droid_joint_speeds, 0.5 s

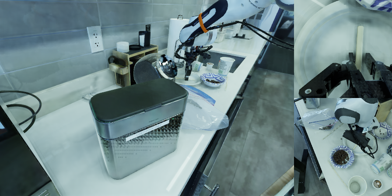R joints 7 41 -13 -87 11 128 -62, 709 -49 17, 0 -1 -100, -79 61 -1, 27. Camera 86 570 405, 74 -39 -55, -46 -89 2

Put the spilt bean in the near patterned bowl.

[0.03, -0.15, -0.03, -0.01, -0.03, -0.14, 0.08, 0.69]
